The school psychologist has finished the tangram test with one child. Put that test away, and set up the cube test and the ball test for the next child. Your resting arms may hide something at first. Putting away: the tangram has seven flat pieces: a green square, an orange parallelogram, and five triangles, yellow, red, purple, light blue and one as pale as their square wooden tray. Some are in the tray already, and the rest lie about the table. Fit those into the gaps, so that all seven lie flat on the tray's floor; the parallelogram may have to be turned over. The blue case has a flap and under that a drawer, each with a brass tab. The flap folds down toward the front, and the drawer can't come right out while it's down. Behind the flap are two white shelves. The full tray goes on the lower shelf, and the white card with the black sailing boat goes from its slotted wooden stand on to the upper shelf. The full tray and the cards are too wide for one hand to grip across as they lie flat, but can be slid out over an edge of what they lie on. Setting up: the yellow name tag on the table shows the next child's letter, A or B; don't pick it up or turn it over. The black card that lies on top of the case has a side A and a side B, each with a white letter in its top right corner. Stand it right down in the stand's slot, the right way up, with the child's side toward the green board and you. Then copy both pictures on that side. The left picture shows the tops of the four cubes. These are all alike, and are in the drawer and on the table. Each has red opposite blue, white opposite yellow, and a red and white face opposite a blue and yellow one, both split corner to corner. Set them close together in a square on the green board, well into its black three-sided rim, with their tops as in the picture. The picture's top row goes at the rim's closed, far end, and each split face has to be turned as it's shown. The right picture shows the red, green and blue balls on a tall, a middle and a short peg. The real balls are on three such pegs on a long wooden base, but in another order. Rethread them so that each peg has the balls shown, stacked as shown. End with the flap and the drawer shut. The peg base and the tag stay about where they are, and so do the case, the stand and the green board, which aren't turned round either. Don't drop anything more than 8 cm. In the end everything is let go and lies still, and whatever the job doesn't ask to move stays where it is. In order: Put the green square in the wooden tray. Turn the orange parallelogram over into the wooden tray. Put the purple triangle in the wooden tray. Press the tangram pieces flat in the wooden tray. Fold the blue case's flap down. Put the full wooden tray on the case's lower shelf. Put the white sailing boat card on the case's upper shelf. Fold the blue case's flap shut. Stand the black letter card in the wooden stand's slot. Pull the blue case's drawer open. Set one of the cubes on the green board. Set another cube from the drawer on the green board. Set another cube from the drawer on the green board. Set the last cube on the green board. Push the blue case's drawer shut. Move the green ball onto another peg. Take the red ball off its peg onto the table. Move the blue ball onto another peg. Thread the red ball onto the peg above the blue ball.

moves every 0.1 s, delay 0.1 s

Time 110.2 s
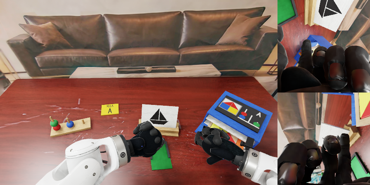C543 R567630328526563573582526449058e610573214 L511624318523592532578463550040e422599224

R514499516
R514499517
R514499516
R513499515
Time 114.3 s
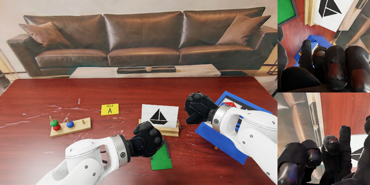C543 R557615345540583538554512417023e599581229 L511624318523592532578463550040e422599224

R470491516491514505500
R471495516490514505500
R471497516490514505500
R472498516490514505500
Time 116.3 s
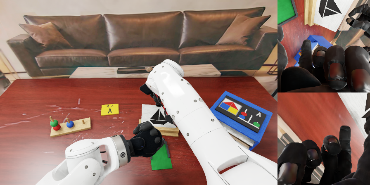C543 R522622363524591467492468405023e546574265 L511624318523592532578463550040e422599224

hold
hold
hold
hold
hold
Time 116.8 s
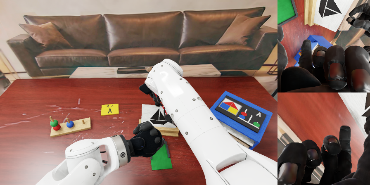C543 R521622363524591467492468406023e545573266 L511624318523592532578463550040e422599224

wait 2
R500507499
R500513498
R500516496
R500512496
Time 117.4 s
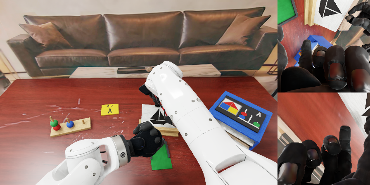C543 R521624363523592468492469405023e545573265 L511624318523592532578463550040e422599224

R500509496
R500508496
R500509496
R500508497
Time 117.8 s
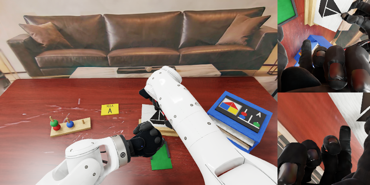C543 R521628362523592467492468405023e545575264 L511624318523592532578463550040e422599224

R500508497
R501508497
R501506498
R501503498
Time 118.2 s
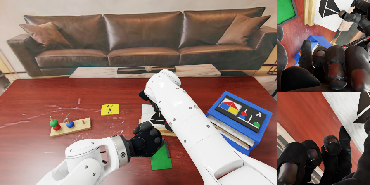C543 R520630361523592468492469405023e545575264 L511624318523592532578463550040e422599224

R501502499
R501501499
R501501499
R501501499
R501501499
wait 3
R500500500500501500476
R500500500500501500476
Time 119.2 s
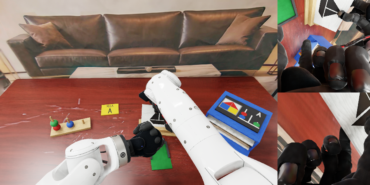C543 R521630361523592467492468406013e545576264 L511624318523592532578463550040e422599224

hold
hold
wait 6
R501490504
R501481509
